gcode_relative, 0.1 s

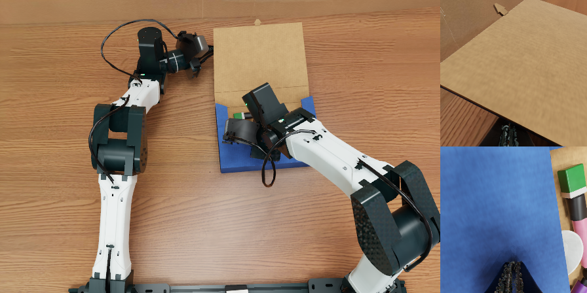R 357 -65 55, 32 11 -94, 94 -17 30, 0. L 619 41 55, 39 -91 -16, -91 -34 -24, 0. Camera 20 33 895, 36 0 -93, -3 -100 -1

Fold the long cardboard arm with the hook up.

T1 G91 G1 X0.0 Y-0.2 Z-0.4 A-0.1 B-0.1 C0.0 S0.0
T2 G91 G1 X-3.6 Y-1.2 Z-0.3 A0.6 B-2.5 C-1.0 S0.3
